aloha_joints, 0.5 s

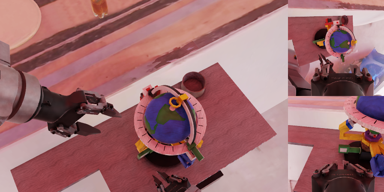R joints -17 41 -74 133 67 -22 44, 303 30 -13, 49 56 -67, 76 -66 1, 14. L joints 48 30 -33 -129 137 22 -57, 308 141 330, 23 -55 -80, 45 -67 59, 59. Camera 99 29 882, 45 8 -89, 18 -98 0
[0.839, 0.519, -0.576, -2.254, 2.383, 0.393, -0.989, 0.58, -0.298, 0.712, -1.283, 2.316, 1.170, -0.375, 0.769, 0.14]

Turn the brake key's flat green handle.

[0.839, 0.519, -0.576, -2.254, 2.383, 0.393, -0.989, 0.58, -0.303, 0.663, -1.281, 2.485, 1.214, -0.428, 0.886, 0.58]
